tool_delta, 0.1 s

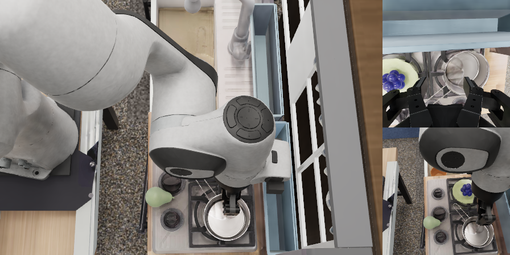R 73 929 156, -1 99 -12, -3 -12 -99, 56. Camera 1027, 0 96 29, 100 0 0

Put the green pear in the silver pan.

R500499498500500501501
